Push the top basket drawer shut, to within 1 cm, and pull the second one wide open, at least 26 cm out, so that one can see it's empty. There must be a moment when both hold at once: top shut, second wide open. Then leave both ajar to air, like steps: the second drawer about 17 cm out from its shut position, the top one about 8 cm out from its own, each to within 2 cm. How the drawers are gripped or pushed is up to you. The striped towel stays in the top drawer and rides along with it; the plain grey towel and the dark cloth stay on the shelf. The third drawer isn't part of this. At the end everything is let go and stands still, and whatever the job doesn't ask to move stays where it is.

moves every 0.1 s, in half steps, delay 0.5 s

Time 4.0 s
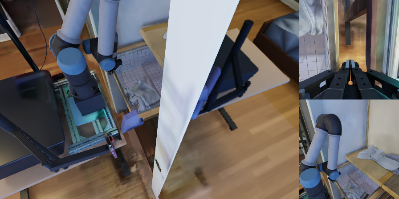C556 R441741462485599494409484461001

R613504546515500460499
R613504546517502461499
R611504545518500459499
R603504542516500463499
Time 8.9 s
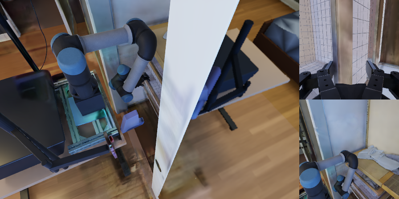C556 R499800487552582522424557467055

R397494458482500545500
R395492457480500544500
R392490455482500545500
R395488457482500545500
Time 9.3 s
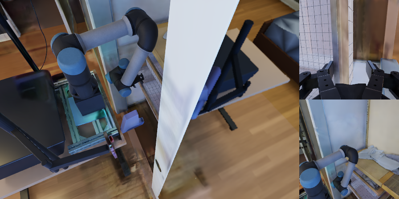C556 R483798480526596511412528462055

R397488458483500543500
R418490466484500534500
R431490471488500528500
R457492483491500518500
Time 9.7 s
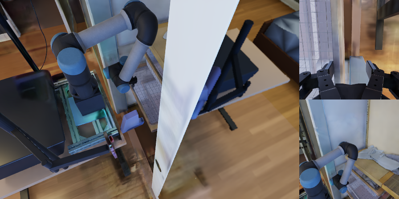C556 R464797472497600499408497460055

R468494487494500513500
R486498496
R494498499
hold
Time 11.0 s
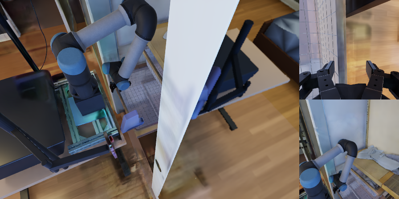C556 R443796463466593486414463463055

R539500517506500487500
R561496526509500477500
R581494533512500472500
R592494538512500470500
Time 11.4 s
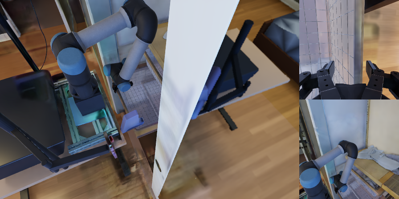C556 R448799466472595488412470462055

R592494538511500471500
R577494531510500476500
R566492526509500477500
R543494517507500485500
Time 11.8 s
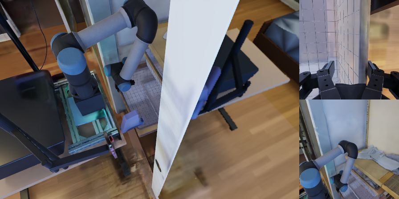C556 R456799469481598492410480461055

R532498513504502490500
R515500507
R510500504
R504500500
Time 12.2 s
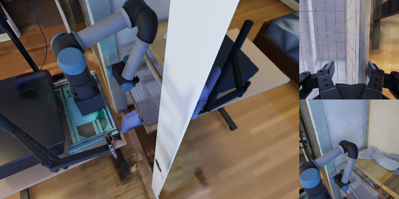C556 R470798475497600499408497460055

R504500500
R504500500
R504500500
hold
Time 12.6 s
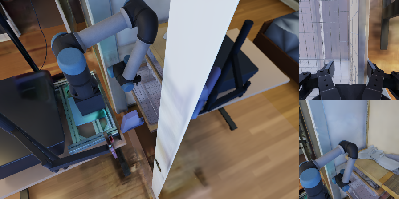C556 R474797477502600501408503461055

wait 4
R498486499501500498508
R495472497502500497508
R492440498501500494525
R492420498504500490517
R507394504508498484521
R518384509510498476508
R531374514513500471505
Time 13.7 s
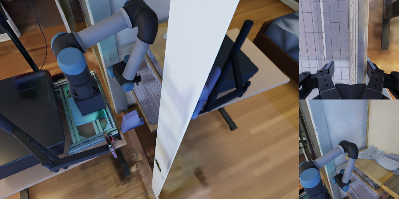C556 R475796477503600502408504461059

R533374515513500468500
R536374518514500469500
R537374520513500468500
R548390525516500466500
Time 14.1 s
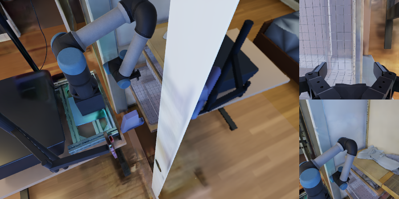C556 R475781477511599505409512461083

R558406528516498463500
R572444532517498461500
R579468537517500461500
R577500535514500466500
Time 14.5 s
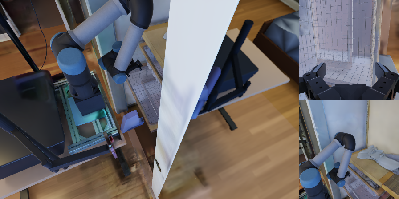C556 R481759479531594513413533463085

R567514532512500472500
R549530523506498483500
R534538516505498489500
R521534511
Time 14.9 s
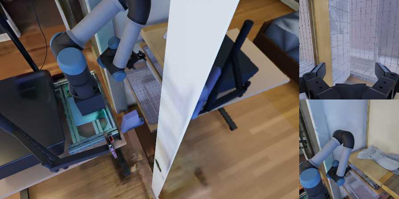C556 R493743485552582522424557468085

R514528508
R507514504
R501508503
hold
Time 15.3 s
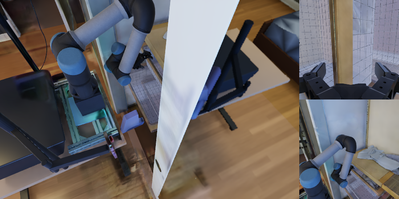C556 R505746490565571528435571472085

R496502502
hold
R497502501
hold
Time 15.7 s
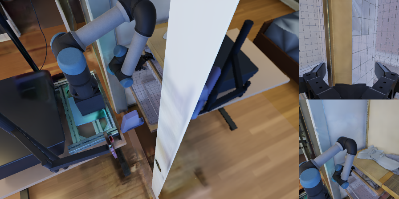C556 R508750491566569528436572473085

hold
R486498496500500504500
R475498492498500508500
R462494486494500513500
R458494484493500515500
R440490475491500523500
R424490467488500530500
R419488467487500532500
R431490471489500526500
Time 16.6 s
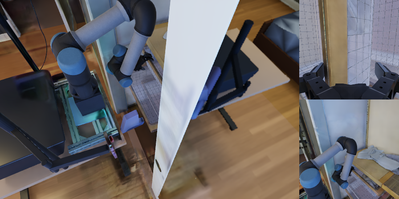C556 R505750490564572527434569472085

R455492482492500516500
R470494488495500511500
R486496496499500506500
R493498500
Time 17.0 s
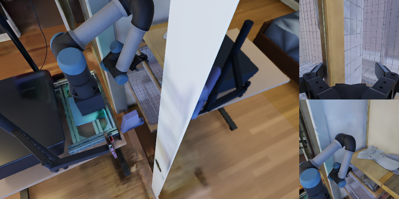C556 R494749485552583522424556467085

hold
hold
hold
R496482500
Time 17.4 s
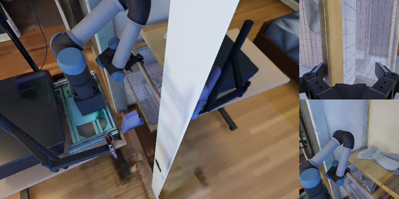C556 R486748482542589518418546465085

R492464498499500502500
R477426491495500509500
R468404487493500515500
R461394483493500519500
R463404484493500519500
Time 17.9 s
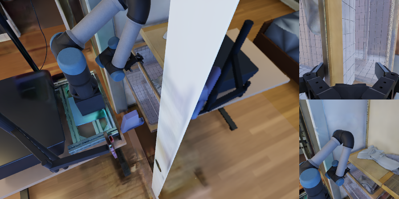C556 R485747481542589518418545465085

R472432488493500515500
R484454492495500509500
R495482497
R498490499
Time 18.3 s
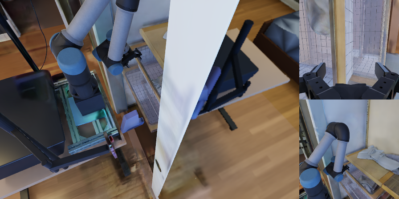C556 R481735480535592515415538463085

hold
hold
hold
hold
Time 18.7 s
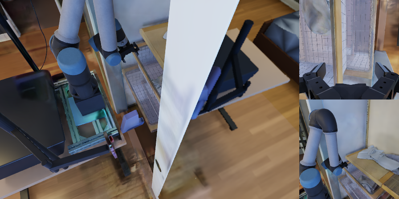C556 R476723478527596512412529462085

hold
hold
hold
hold
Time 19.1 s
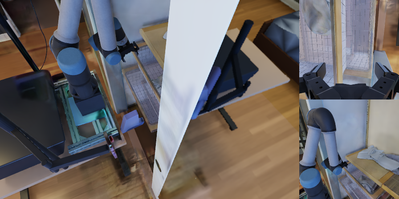C556 R476722478527596511412529462085

hold
hold
hold
hold
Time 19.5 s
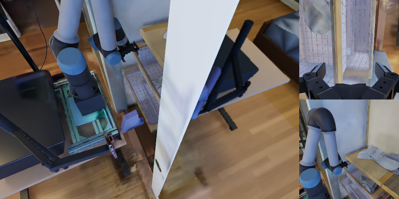C556 R476722478527596511412529462085

hold
hold
hold
hold
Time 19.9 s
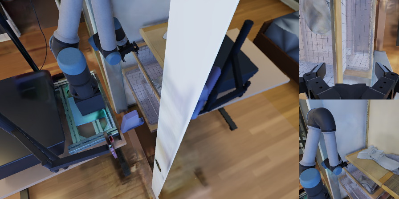C556 R476722478527596511412529462085

done
